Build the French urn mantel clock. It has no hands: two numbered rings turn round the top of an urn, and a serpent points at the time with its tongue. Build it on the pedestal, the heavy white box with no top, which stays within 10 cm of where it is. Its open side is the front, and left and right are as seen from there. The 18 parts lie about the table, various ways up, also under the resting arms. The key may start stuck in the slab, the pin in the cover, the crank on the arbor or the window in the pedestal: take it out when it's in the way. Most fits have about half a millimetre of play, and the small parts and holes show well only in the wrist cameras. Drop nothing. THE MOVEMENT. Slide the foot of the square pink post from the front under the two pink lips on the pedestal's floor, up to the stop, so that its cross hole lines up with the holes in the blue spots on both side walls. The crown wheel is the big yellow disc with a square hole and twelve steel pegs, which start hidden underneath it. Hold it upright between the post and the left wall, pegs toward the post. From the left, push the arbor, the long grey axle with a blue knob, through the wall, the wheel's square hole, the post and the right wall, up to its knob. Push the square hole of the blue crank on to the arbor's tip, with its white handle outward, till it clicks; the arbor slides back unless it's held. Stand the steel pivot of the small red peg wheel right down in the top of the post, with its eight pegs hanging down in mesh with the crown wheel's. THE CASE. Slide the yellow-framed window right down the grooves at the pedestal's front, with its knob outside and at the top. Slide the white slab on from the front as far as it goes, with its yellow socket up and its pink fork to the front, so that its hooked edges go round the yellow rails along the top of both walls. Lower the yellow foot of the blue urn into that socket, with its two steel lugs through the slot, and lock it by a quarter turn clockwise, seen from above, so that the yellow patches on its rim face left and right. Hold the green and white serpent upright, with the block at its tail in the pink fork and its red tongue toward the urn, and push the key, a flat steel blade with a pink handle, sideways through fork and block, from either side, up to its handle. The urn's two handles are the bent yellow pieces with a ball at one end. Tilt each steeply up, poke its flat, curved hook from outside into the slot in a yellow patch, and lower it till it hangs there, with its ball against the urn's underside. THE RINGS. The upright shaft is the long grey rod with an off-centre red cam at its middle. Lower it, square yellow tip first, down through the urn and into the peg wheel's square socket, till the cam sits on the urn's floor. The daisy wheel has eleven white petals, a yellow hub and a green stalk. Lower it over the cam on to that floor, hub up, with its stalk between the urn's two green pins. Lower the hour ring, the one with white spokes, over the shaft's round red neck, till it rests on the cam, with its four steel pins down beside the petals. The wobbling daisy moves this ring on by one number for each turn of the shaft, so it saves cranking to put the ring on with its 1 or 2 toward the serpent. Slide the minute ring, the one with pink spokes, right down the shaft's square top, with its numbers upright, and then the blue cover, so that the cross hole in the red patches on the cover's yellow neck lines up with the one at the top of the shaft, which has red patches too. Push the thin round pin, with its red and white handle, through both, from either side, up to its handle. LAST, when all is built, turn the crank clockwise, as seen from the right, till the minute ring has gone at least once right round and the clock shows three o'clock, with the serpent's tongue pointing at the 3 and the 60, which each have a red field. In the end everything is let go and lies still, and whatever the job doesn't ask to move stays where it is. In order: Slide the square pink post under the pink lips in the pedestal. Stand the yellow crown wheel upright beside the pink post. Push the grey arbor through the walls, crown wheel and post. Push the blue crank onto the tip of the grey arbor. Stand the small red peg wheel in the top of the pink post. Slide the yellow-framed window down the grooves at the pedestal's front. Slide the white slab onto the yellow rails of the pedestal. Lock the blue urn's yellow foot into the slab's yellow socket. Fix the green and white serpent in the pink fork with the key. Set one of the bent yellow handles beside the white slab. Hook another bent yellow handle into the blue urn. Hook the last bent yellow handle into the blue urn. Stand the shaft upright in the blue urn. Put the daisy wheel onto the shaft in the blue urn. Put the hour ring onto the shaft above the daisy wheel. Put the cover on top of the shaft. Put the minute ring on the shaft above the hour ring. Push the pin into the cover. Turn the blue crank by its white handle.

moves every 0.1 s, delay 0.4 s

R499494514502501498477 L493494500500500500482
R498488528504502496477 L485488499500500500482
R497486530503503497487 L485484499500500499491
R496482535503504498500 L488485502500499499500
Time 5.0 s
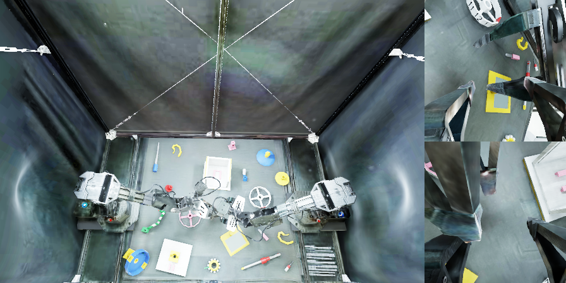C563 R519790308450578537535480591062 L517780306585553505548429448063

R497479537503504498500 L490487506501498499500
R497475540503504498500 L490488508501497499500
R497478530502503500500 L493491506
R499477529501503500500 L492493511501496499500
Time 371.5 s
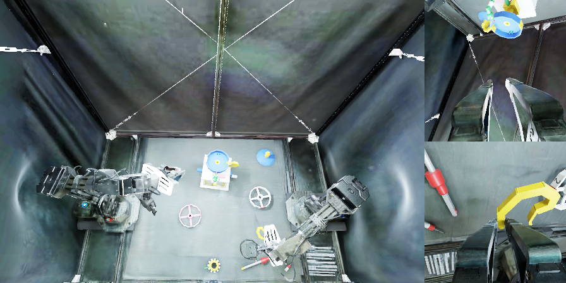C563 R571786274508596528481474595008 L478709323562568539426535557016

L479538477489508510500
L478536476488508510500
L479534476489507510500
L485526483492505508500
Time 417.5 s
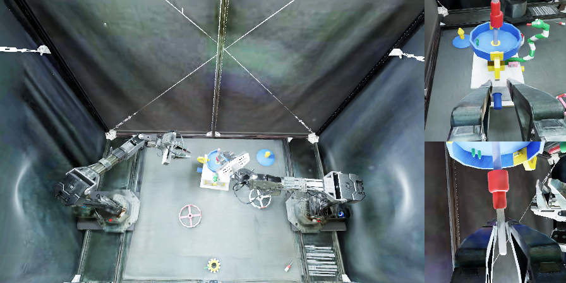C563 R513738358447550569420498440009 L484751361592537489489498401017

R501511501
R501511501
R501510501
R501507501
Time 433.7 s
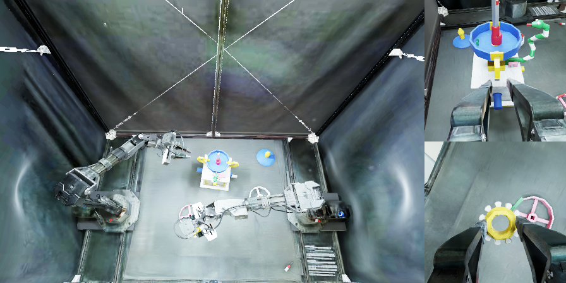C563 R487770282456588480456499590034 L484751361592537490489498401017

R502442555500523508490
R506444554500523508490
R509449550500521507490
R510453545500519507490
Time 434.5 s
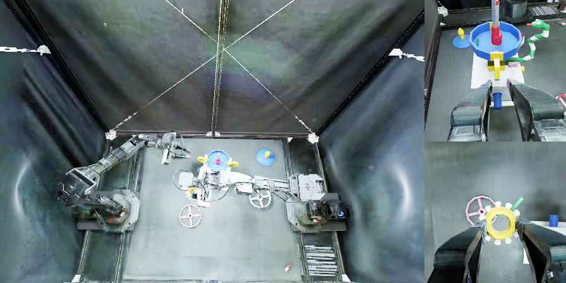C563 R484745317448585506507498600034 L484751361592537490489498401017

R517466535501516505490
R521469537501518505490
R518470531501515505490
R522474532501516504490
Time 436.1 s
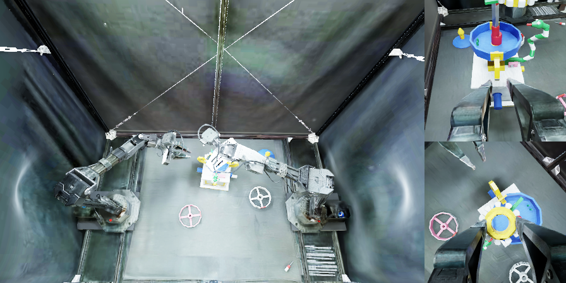C563 R505734351465587534566498575034 L484751361592537490489498401017

R512488512501506502490
R513488514502507502490
R513488515502507501490
R512488516502506501490
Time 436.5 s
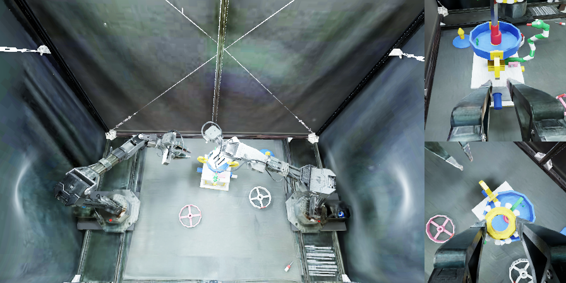C563 R508734353468588536571498571034 L484751361592537490489498401017

R511488516503505501490
R510488516503505502490
R510488516503505502490
R511487517503505502490
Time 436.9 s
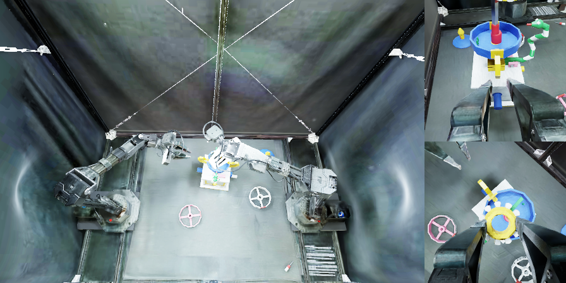C563 R509734353468588536573499569034 L484751361592537490489498401017

R510489515503504501490
R507492513502503501490
R498496497
R492496487499496502490
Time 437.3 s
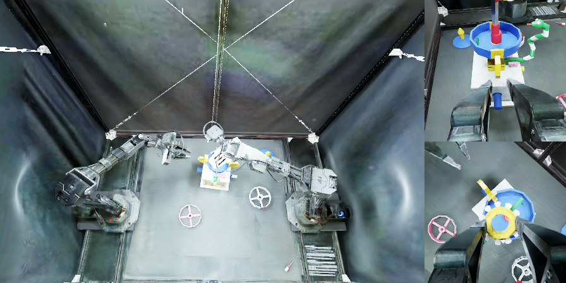C563 R509734353468588536573499568034 L484751361592537490489498401017

R492498488499496502490
R495499492
R497499497
hold
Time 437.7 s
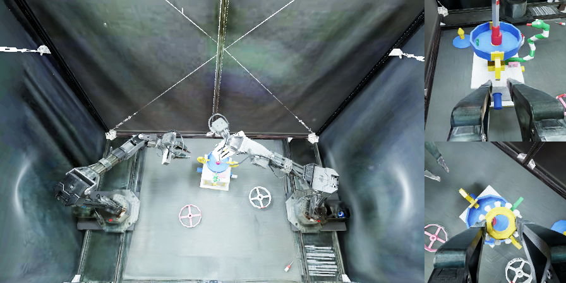C563 R513731360471587540577496563034 L484751361592537490489498401017

hold
hold
hold
hold
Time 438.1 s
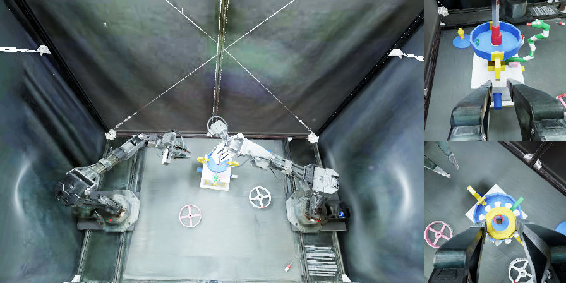C563 R512731358469587539576498565034 L484751361592537490489498401017

R501506500500501500490
R501512500501502500490
R501517500
R501519499
R501524499
R501526499
R501529499
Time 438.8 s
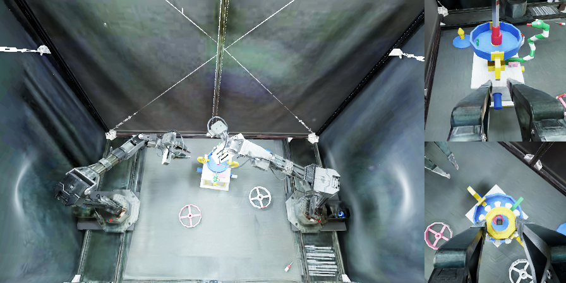C563 R512732358468586540576498565034 L484751361592537490489498401017

R501527500
R502520499
R502517499
R502516499
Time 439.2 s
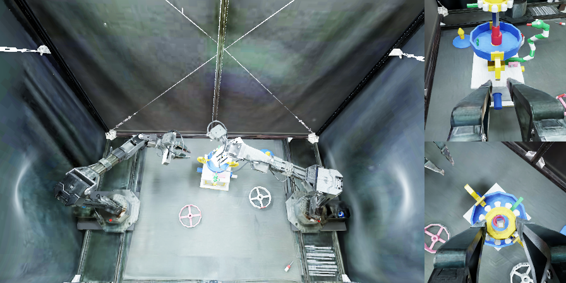C563 R511739358468586540576498565034 L484751361592537490489498401017

R501511499
R501511499
R502511499
R502512499
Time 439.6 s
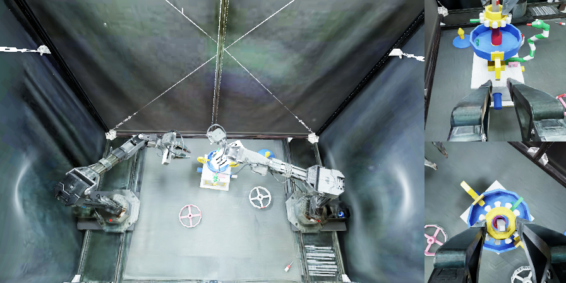C563 R511745358468586540576498565034 L484751361592537490489498401017

R502511498
R503509498
R503510498
R503511498
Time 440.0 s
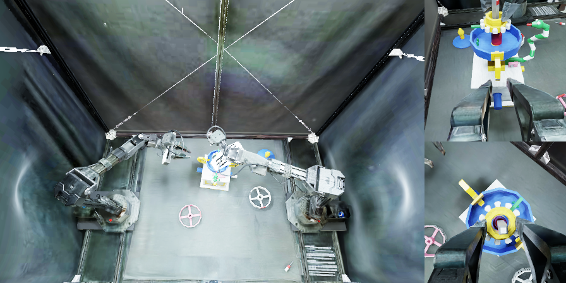C563 R511748358468586540576498565034 L484751361592537490489498401017

R503509499
R502505498
R502504499
R502504500
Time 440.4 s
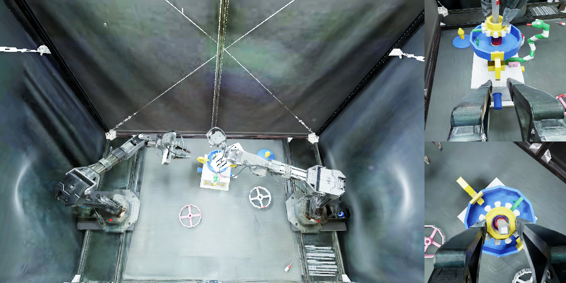C563 R512750357468586540576498565034 L484751361592537490489498401017

R502504499
R502504499
R501504499
hold
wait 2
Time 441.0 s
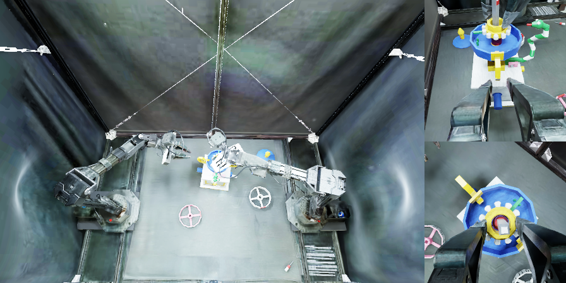C563 R512752357468586540576498564034 L484751361592537490489498401017

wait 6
R500501500
hold
R500502500
R500502500
R499502500
R500503500
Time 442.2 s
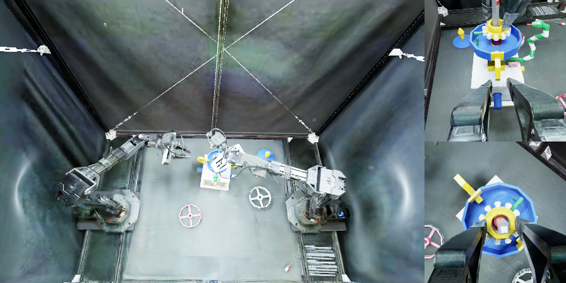C563 R512752357469586540577498564034 L484751361592537490489498401017

R500503499
R500502500
R500502500
R500502500
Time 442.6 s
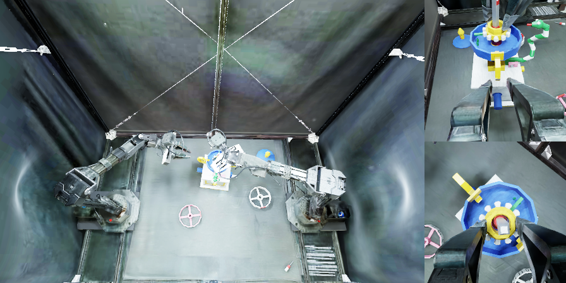C563 R512753357469586540577498564034 L484751361592537490489498401017

R499503499
R500503500
R500503500
R500504500
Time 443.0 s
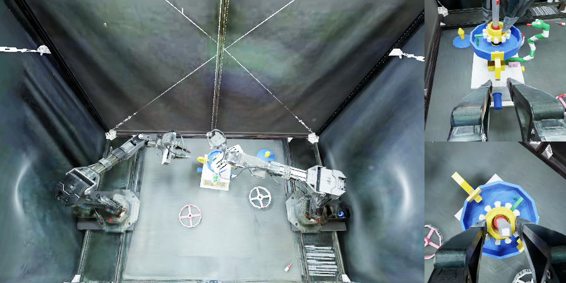C563 R512754357469586540577498564034 L484751361592537490489498401017

R500502500
R500503501
R500502500
R500504500
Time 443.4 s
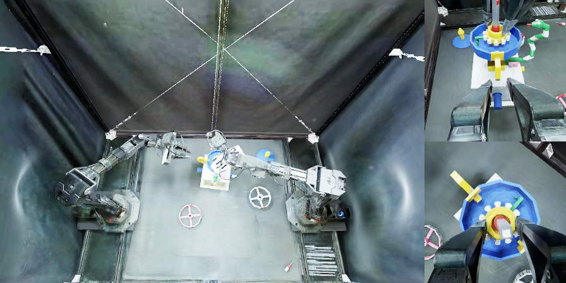C563 R512755357469586540577498564034 L484751361592537490489498401017

R500503500
R500503500
R500503500
R500504500
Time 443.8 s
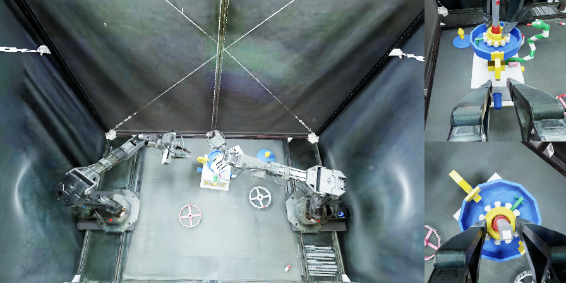C563 R512756357469586540577498564034 L484751361592537490489498401017

R500505500
R500505500
R500503500
hold
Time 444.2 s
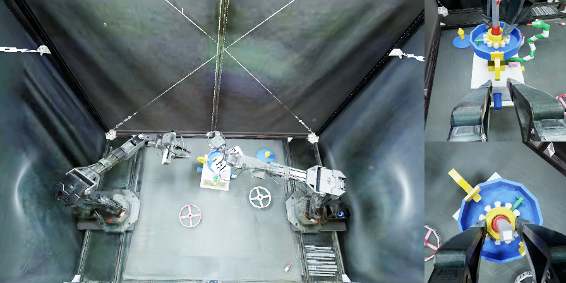C563 R512757357469586540577498564034 L484751361592537490489498401017

hold
R500502500
R500502500
hold
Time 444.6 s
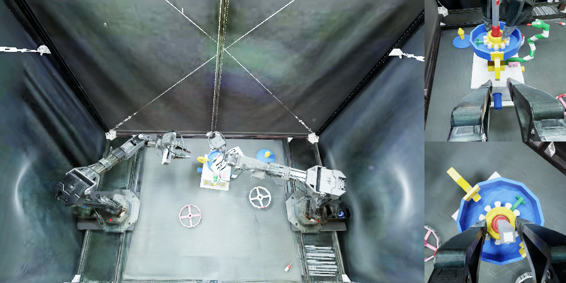C563 R512758357469586540577498564034 L484751361592537490489498401017

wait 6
R500501500500501499514
R500501501500501499508
R500501500500500500505
hold
R499498501
R500498501
R500490501
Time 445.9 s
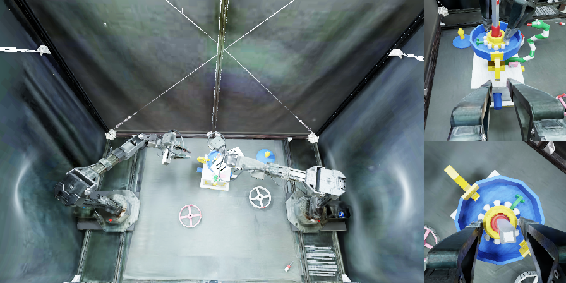C563 R513759357470587540577497564043 L484751361592537490489498401017

R499483500
R499475501
R499472501
R500465501
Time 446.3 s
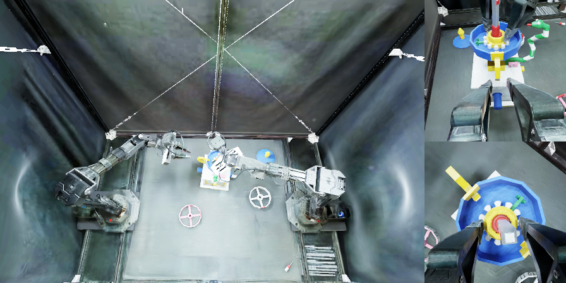C563 R512759357470586540577497564042 L484751361592537490489498401017

R501459500
R500453499
R500453500
R508474488498503500506
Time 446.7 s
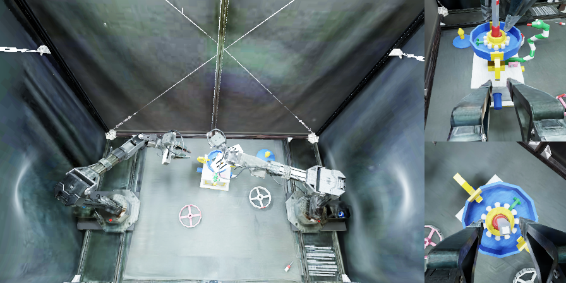C563 R512751357470586540577497564042 L484751361592537490489498401017

R517497477497506500506
R516505477498505501500
R519507475499504501500
R524511476498506501500
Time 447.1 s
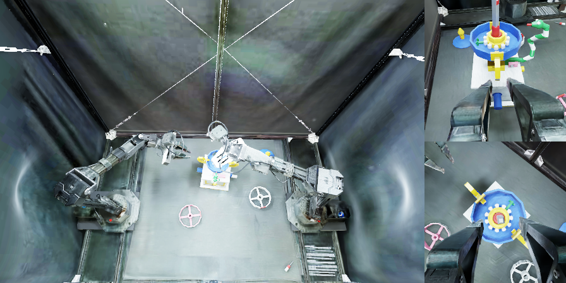C563 R513736356470586540578498563043 L484751361592537490489498401017

R527513474498506501500
R528514474499506502500
R529517475499506502500
R529518477499506501500
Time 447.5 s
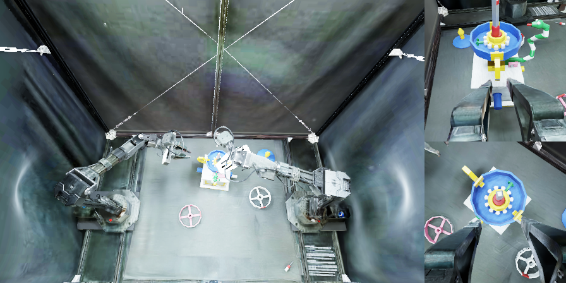C563 R519739349472587540582500557047 L484751361592537490489498401017

R529522479499505500500
R528525481499505500500
R527526482499505500500
R526529483499505499500
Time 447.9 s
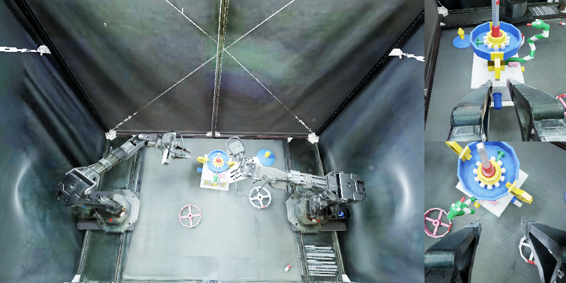C563 R528744340474588540587503549047 L484751361592537490489498401017

R526531483500506499500
R525532485500506499500
R524534486500505498500
R523536488500505497500
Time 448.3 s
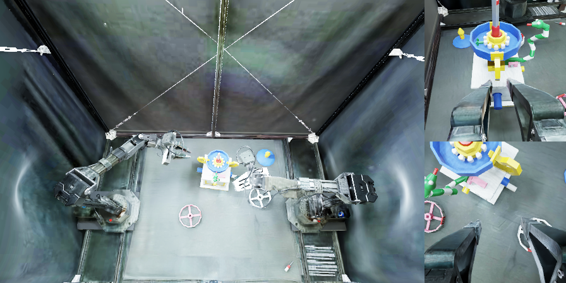C563 R537751334476588540590505543047 L484751361592537490489498401017

R522535488501505497500
R522536489501505497500
R523537489502504497500
R523536491502504497500
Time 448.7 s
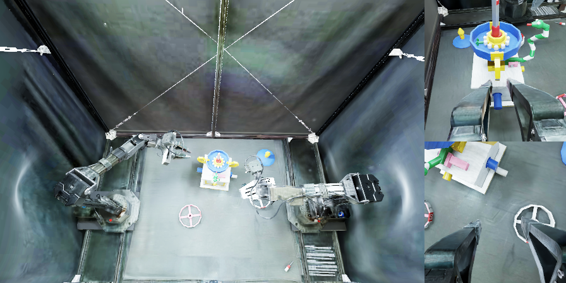C563 R545761329479589541593506536047 L484751361592537490489498401017

R524537491502504496500
R525537493502504496500
R525535494503504495500
R518525497502503496500
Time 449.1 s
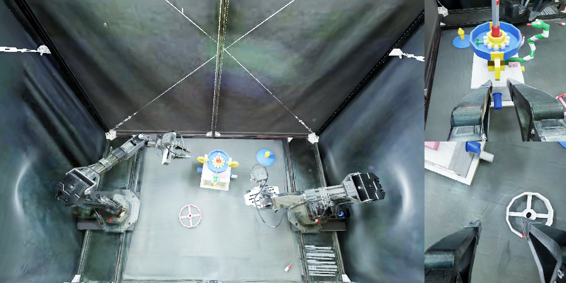C563 R554774325484589543596504528047 L484751361592537490489498401017

R517522498502502496500
R517520499503502496500
R517519500503501496500
R515517500503501496500
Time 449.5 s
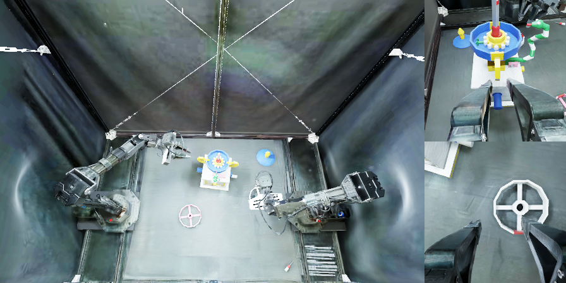C563 R561784322487588545598503522047 L484751361592537490489498401017

R514515501502501497500
R512514501502501497500
R512512501502500496500
R511511501502500496500
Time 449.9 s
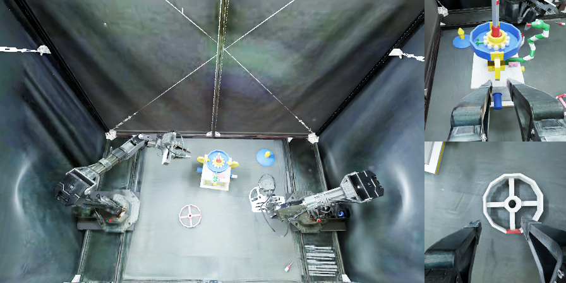C563 R565789321489588547598501520047 L484751361592537490489498401017

R511511501502501497500
R511511501502501497500
R509509502502500496500
R507507502501500496500
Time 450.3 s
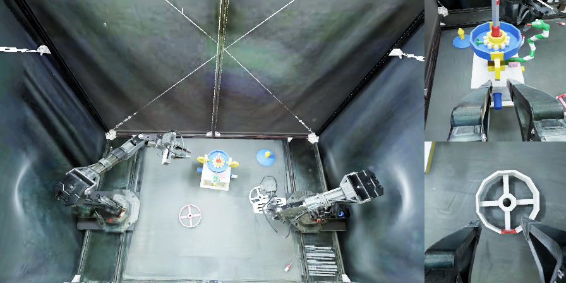C563 R568792321490587548598501518047 L484751361592537490489498401017

R506506502501500497500
R506506502501500497500
R506506502502500497500
R506505503502500497500
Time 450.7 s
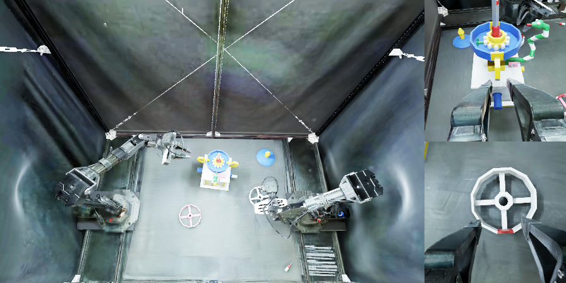C563 R569794321491587548599501517047 L484751361592537490489498401017

R504503502
R503502501
R502501501
hold
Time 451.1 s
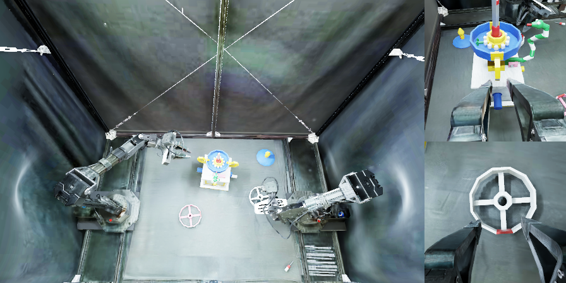C563 R570795321492587548599500517047 L484751361592537490489498401017

hold
hold
hold
R500510506
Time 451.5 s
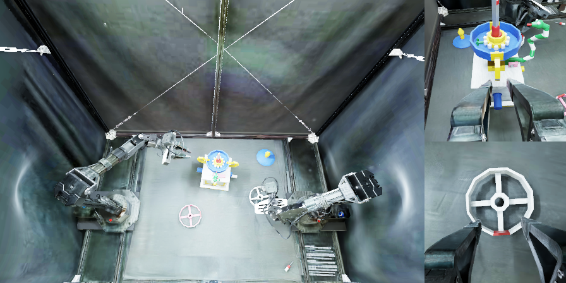C563 R570795321493587549598498517047 L484751361592537490489498401017

R500517510
R499518512
R499515511
R499514510499500500500
R499511508
R500509507
R500508506
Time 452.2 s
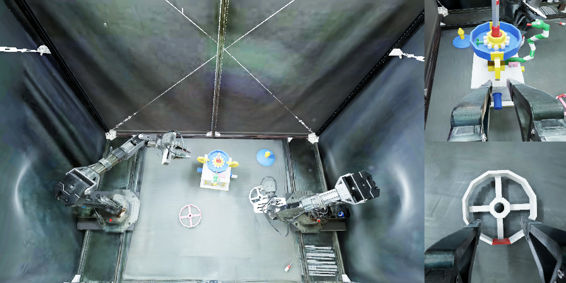C563 R570800324493586550598498518047 L484751361592537490489498401017

R499508505
R499507505
R501506505
R501506505
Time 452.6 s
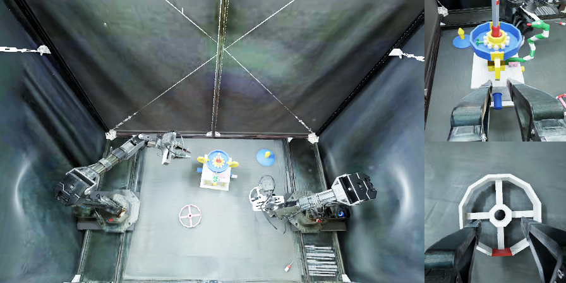C563 R570804326493587549598498519047 L484751361592537490489498401017

R500503503
R500501502
R500500502500501500489
R501500502500501500489
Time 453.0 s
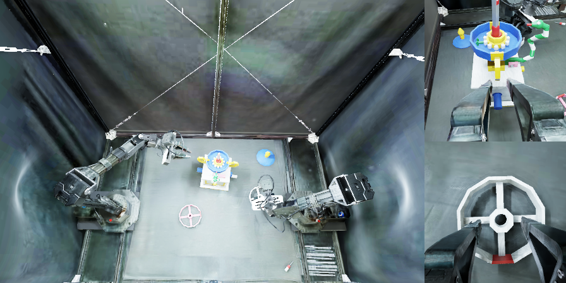C563 R570806327493587549598497519047 L484751361592537490489498401017

R501500501500501500493
hold
hold
hold
